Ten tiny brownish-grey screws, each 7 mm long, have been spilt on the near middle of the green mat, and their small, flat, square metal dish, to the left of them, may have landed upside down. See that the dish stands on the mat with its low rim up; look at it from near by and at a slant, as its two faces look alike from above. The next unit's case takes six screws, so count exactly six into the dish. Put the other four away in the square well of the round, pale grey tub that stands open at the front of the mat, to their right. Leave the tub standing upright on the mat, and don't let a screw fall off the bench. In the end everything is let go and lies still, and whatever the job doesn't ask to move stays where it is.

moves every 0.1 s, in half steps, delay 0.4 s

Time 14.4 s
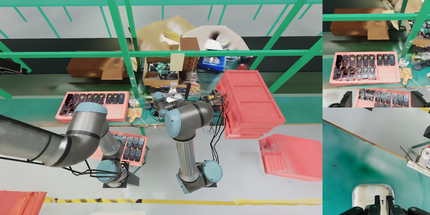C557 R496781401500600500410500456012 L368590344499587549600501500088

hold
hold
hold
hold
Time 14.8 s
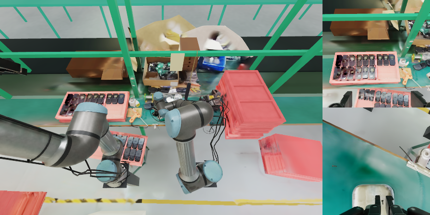C557 R496780401500600499410500456012 L368590344499587549600501500088

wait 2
R557500511500516500500
R659496527500546500500
R709496528500560498500
R683496522500552498500
R632498511500538498500
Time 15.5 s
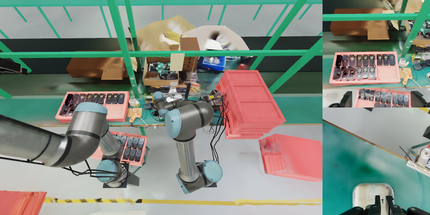C557 R497780401500600500410500457012 L368590344499587549600501500088

R574498504500522500500
R538500500500510500500
R518500499
R508500498
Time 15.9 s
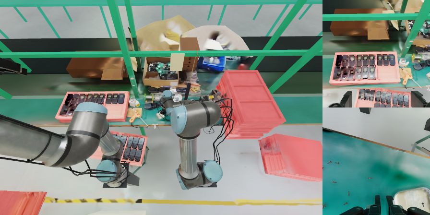C557 R516779405500600500403500475012 L368590344499587549600501500088

hold
hold
hold
hold
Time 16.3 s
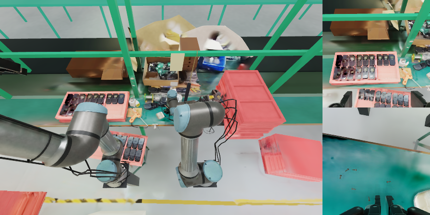C557 R523779405500600500402500481012 L368590344499587549600501500088

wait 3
R508504502
R518508505
R526512507
R532516508
R530516504
R526518503
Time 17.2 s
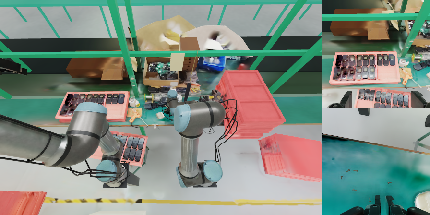C557 R523779405500600500402500481012 L368590344499587549600501500088

R520518501
R514518501
R510516501
R506512498
